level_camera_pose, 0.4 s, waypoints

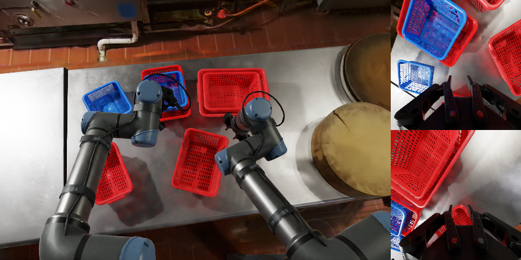R 194 1117 392, -12 99 9, 65 15 -75, 42. L -128 1085 420, -8 99 7, 68 10 -72, 42. Camera 1255, 4 94 34, 100 -4 0
R548779348488599509565515425042 L468771355492599507568510428042

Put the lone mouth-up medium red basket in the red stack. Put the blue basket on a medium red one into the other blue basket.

R543779322480598505593520470042 L481774372496599513525513404042
